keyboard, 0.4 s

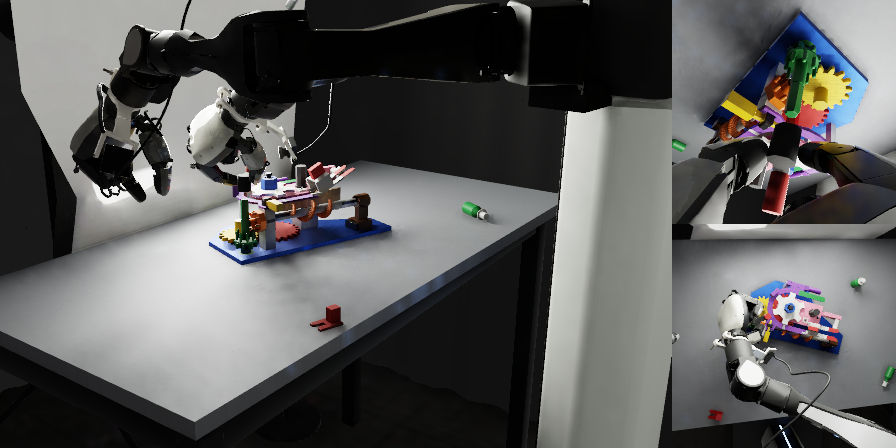R -160 348 1324, 29 84 45, -95 18 27, 21, tips -13 -95 79, -12 -48 84, -23 -74 14, -41 -74 7, -58 -73 -5. L -281 322 1146, 45 85 29, -88 35 32, 23, tips 12 -96 78, 13 -48 77, 18 -72 14, 35 -73 4, 53 -71 -3. Camera 492, 0 31 95, 100 0 0

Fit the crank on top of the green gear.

R> f7 w1 x21 L> z5
